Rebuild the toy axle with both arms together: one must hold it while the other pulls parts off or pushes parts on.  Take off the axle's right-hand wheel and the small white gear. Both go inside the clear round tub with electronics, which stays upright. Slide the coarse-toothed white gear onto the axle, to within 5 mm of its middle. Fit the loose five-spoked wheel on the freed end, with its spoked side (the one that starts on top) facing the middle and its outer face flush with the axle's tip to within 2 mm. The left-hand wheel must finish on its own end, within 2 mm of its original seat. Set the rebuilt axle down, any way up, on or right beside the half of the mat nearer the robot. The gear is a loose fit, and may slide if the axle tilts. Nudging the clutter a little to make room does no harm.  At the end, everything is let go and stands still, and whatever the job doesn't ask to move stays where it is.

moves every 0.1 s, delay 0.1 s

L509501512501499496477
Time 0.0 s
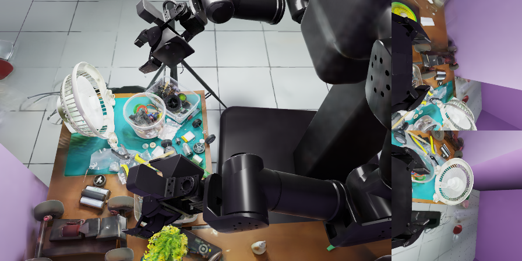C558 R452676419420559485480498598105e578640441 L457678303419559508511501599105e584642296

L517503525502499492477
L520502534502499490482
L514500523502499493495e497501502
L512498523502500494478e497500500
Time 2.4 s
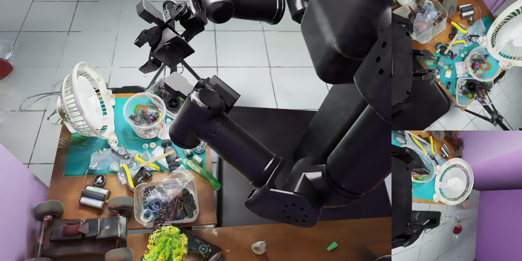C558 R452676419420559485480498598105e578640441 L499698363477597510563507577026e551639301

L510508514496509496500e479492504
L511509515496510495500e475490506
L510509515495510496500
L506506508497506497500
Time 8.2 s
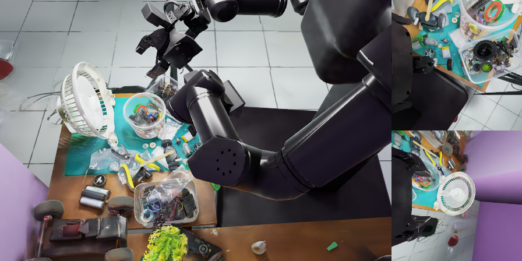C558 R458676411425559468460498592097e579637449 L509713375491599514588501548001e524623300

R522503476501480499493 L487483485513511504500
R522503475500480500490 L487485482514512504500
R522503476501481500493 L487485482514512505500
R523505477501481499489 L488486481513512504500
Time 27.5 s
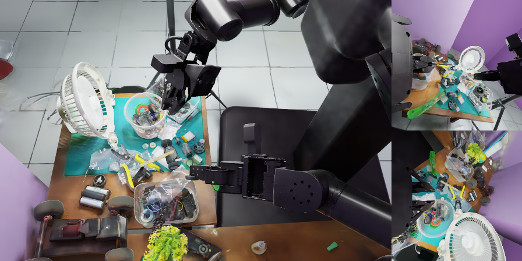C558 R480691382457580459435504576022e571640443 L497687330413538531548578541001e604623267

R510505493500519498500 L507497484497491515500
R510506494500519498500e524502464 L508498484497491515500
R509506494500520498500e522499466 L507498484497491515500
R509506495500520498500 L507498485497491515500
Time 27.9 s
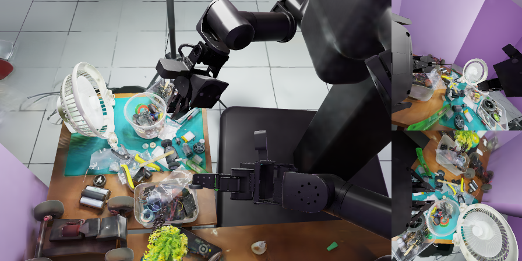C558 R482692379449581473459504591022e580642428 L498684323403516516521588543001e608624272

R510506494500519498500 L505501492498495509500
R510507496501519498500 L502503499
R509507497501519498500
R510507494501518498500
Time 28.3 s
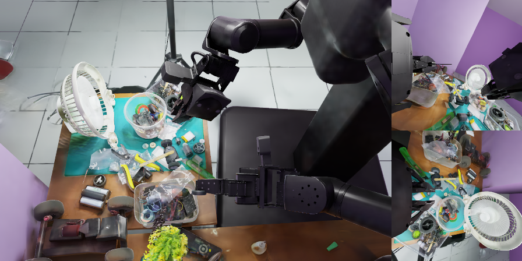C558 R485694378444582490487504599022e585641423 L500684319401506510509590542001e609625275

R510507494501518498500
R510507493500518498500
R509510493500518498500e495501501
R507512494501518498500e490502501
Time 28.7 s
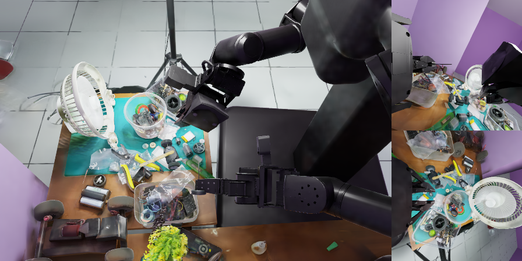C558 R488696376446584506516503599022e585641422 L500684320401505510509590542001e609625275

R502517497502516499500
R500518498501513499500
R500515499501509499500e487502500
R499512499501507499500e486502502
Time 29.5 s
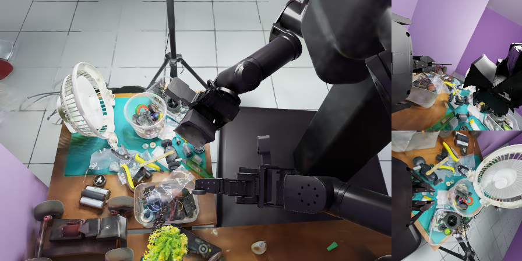C558 R488706376452585523545501589022e577642420 L500684320401505510509590542001e609625275

R499507500501504499500e485501507
R498507501501503500500
R498504500
Re493500505
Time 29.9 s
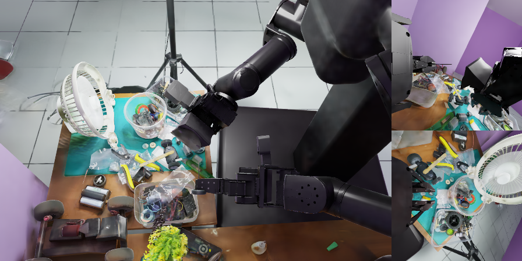C558 R487709376454585526550500587022e573643421 L500684320401505510509590542001e609625275

Re493500506
hold
hold
R501501502
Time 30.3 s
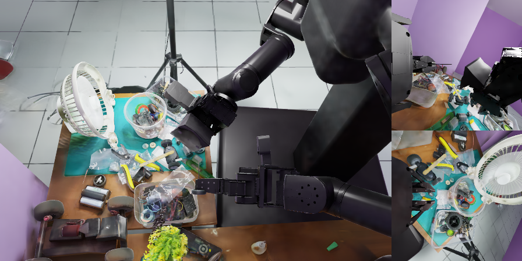C558 R487709376453585526550501587022e572643422 L500684320401505510509590542001e609625275

R501501502
R501500501
hold
hold
hold
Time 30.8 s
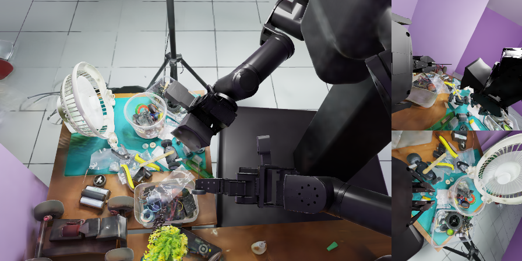C558 R487709376454585526550500587022e571643422 L500684320401505510509590542001e609625275

hold
R494507504499500499500
R489514509
R485517513500501498500
R486515511e478499509
R488510507e479499511
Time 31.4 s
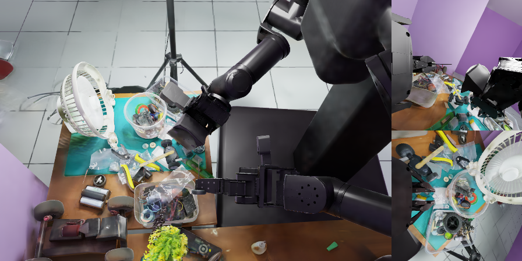C558 R484714379456586525550500586022e569643423 L500684320401505510509590542001e609625275

R491507505501499500500
R495508501
R496508501
R497507500e489499505
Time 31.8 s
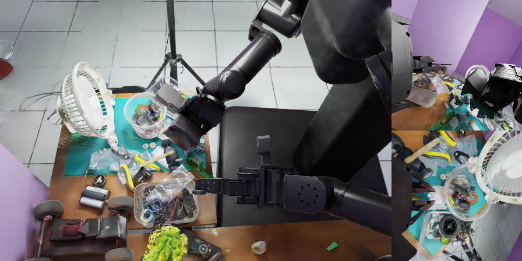C558 R482718381457586526550499587022e563642426 L500684320401505510509590542001e609625275

R497506499e487498506
R496505501
R498505500
R499505500
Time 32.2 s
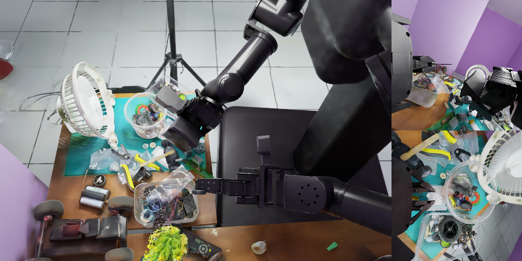C558 R481721381457586526550499586022e560642427 L500684320401505510509590542001e609625275

R499503499e494499503
R499502499e494499504
hold
hold
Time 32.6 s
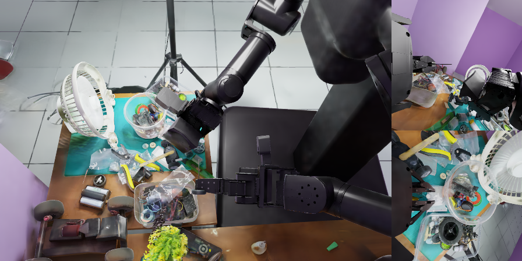C558 R481721380456586525550500586022e559642427 L500684320401505510509590542001e609625275

hold
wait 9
R500502501
R500502501500500500478
R500502501500500500478
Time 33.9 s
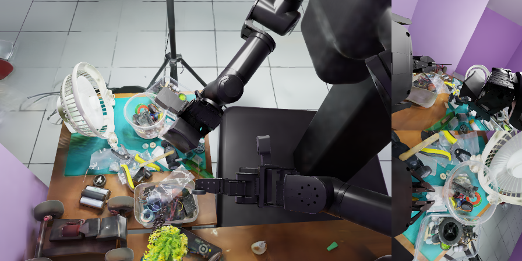C558 R480721380456586525550500587018e558642427 L500684320401505510509590542001e609625275

R501502502500500500487
R501502502500500500490
R501502502500500499490
R501502502500500499490e497499503
R501502502
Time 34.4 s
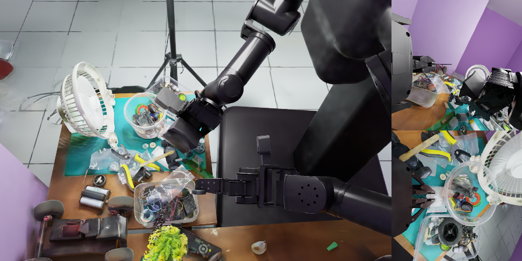C558 R480721380456586525550501586011e558642427 L500684320401505510509590542001e609625275

R501502502
R501502502
R501502502
R501502502
R501502502
R501502502
R501502502
R501502502
R501502502
R501502502
R501502502
R501502502
R505489500501498500490
R509475497501497500490
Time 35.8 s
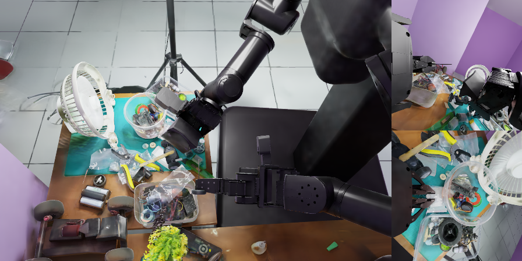C558 R481721381457587525550500587011e558642428 L500684320401505510509590542001e609625275

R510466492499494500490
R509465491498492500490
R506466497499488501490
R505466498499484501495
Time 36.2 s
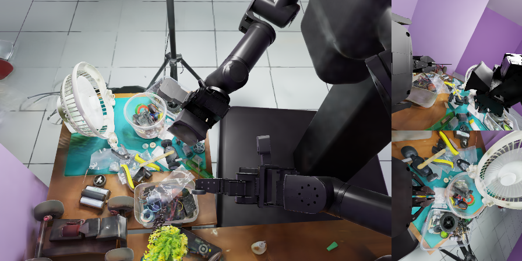C558 R485709379455587521542499591003e559641436 L500684320401505510509590542001e609625275

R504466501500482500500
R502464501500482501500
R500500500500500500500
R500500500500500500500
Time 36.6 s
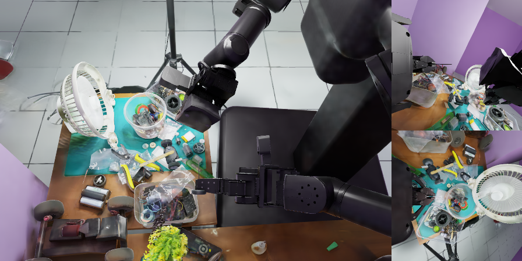C558 R486699380452587512523499597000e557638447 L500684320401505510509590542001e609625275

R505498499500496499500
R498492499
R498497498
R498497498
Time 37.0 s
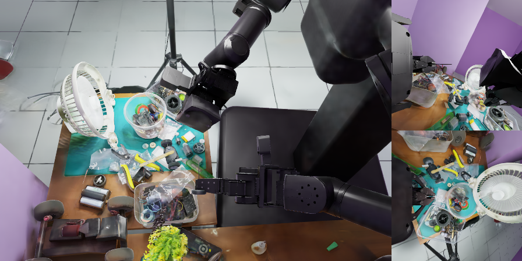C558 R487699380453588511521498598000e557638448 L500684320401505510509590542001e609625275

R498497498
R498498498502493498523
R498500499504485495523
R496501501505483495517
R495500502506483496500
R497501501505483495500
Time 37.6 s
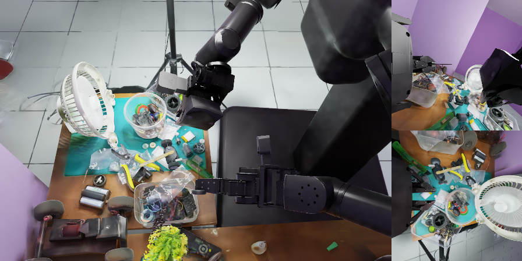C558 R488699380457590507501492600021e551635450 L500684320401505510509590542001e609625275

R496501501505483495500
R495501502506483496500e481493499
R496501502506482495500e481493497
R497501500505483495500
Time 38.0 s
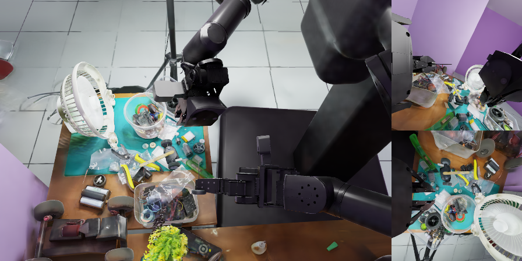C558 R488701380463593504475486596021e543632451 L500684320401505510509590542001e609625275

R495499500505483495500
R497500499505483495500
R495500500505483495500
R496501500505483495496
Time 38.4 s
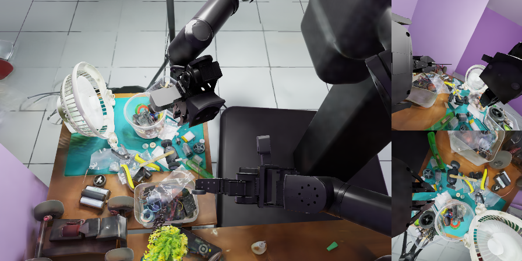C558 R487701381470595503451482585021e534629449 L500684320401505510509590542001e609625275

R496500500505483495500
R496501499506482495500
R496501500506482496500
R495506500505483496500
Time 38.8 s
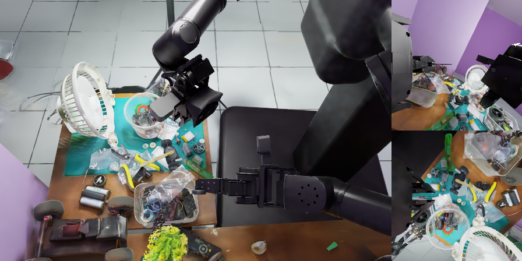C558 R487702381478598503429482569018e525624446 L500684320401505510509590542001e609625275

R494511501505484496500
R495508501504490498500e478482492
R496506501503493499500e481483495
R496507503503494499500
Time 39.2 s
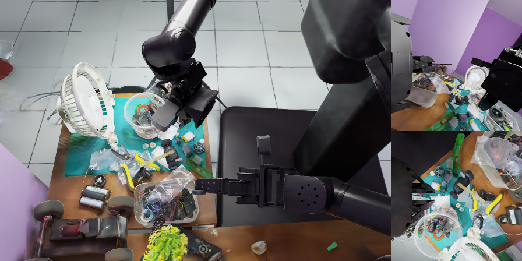C558 R486706381483598504417483554018e518619442 L500684320401505510509590542001e609625275

R496507503503495499500
R498507500501495498500
R498507500501495499500e489489494
R497507501502495499500e489489493
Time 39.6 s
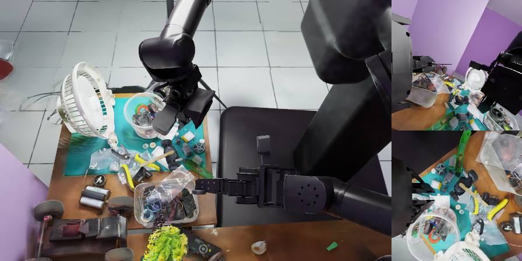C558 R485709382485599505413484547018e514615440 L500684320401505510509590542001e609625275

R497506501502495499500
R497503501501497500500
hold
hold
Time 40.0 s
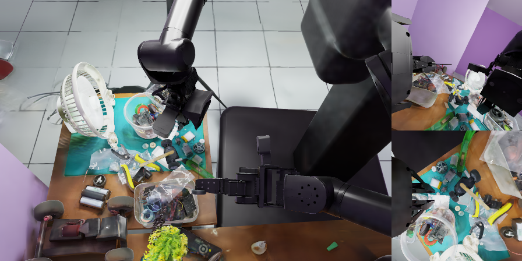C558 R484711382486599506411485543018e511613438 L500684320401505510509590542001e609625275

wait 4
R501505499500499500500
R501511500500497499500
R501513501500497499500
R500511503
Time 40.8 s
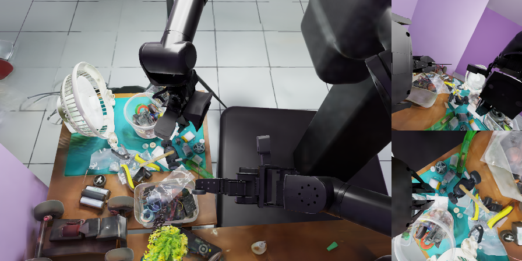C558 R485714382486599505410486540018e511613437 L500684320401505510509590542001e609625275

R501509502500498499500
R501506502
R500505502501499500495
R499506501500499500495
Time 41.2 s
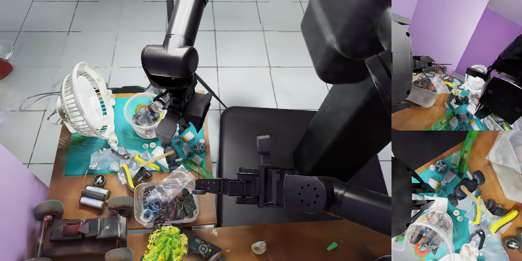C558 R485717382487599505409486538018e511613436 L500684320401505510509590542001e609625275

R500508500
R500508502500499500500
R501504502
R501502502
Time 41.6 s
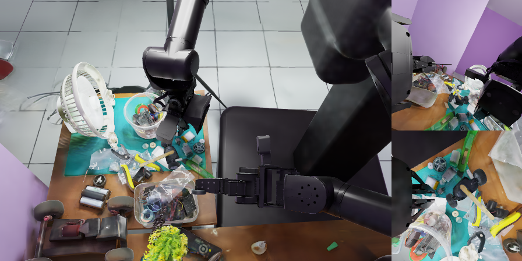C558 R485719382487599504408486537014e511613436 L500684320401505510509590542001e609625275

hold
hold
Re509511501
Re520522502
R505501498e525527501
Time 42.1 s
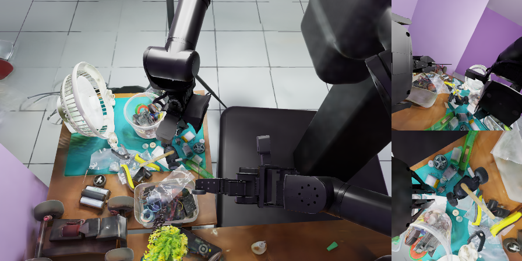C558 R484719383486599505408485536014e513615436 L500684320401505510509590542001e609625275

R505501498
R506501501
R504500503
R501500504
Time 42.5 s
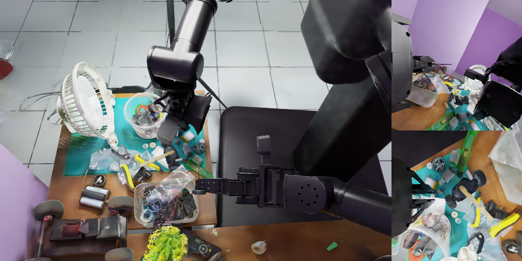C558 R484720382486599504408486536014e517620436 L500684320401505510509590542001e609625275

R502500503
R502500501
hold
hold
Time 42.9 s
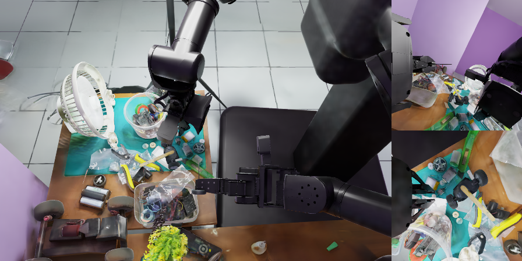C558 R485720382487599504408486537014e518621436 L500684320401505510509590542001e609625275

hold
hold
R500503501
R500506502
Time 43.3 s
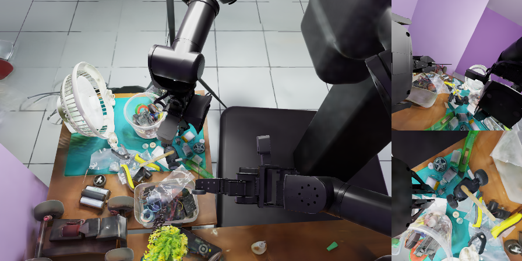C558 R485720382487599504408486537014e518621436 L500684320401505510509590542001e609625275

R500506502
R500505502
R499505500e495496497
R499506500e494495496
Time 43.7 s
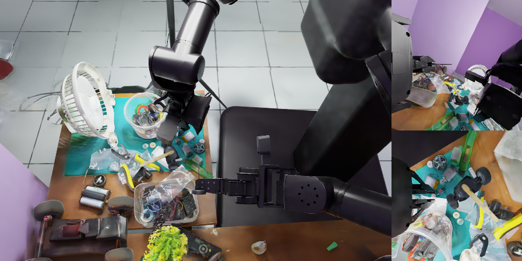C558 R485722383488599504408487537014e518621436 L500684320401505510509590542001e609625275

R497505501
R498504502
R499504502
R499504502
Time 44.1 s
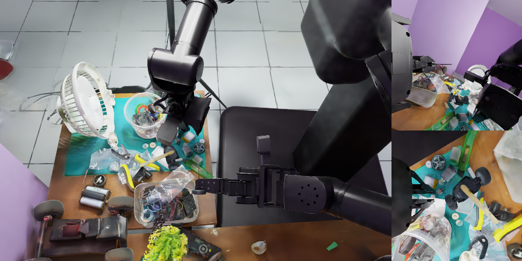C558 R485722382488599504408487537014e517620435 L500684320401505510509590542001e609625275

R499504502
R499504502
R499504502
R499504502
R499504502
R499504502
R499504502
R499504502
R499504502
R499504502
R501503502500500500500
R503503501
R505503500500500497500
R507503500499500495500
R508503499498500494500
R510503499498500494500
R509504500499500496500
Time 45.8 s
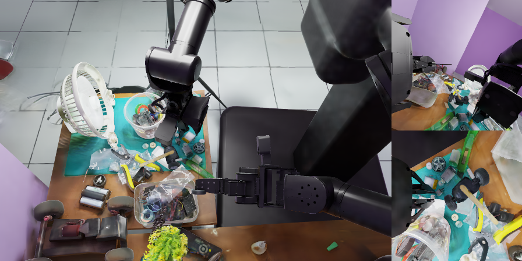C558 R485722382492600502407492537014e516619435 L500684320401505510509590542001e609625275

R508504501
R507504502e497497500
R507504502e497497500
R506504502
